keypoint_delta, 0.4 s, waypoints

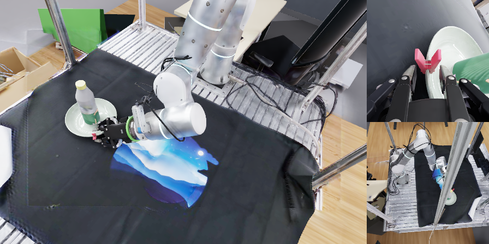R -244 778 487, -81 56 16, -28 -62 74, 30. Camera 800, 10 80 60, 99 -12 0

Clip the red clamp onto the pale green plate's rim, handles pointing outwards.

R546448491502504497499498504
